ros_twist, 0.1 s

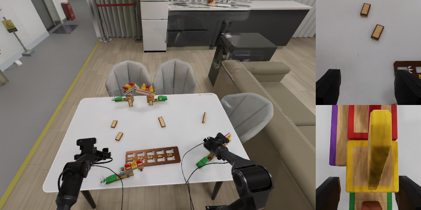R 316 -352 73, 26 -42 -87, -85 -52 0, 60. L 269 302 233, 67 3 -74, 3 -100 -2, 60. Camera -68 23 907, 69 -3 -72, -5 -100 0

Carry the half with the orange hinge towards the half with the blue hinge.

right_twist: {linear: {x: 0.000, y: 0.000, z: 0.000}, angular: {x: 0.00, y: 0.00, z: 0.00}}
right_gripper: {position: 0.061}
left_twist: {linear: {x: 0.000, y: 0.000, z: 0.000}, angular: {x: 0.00, y: 0.00, z: 0.00}}
left_gripper: {position: 0.061}
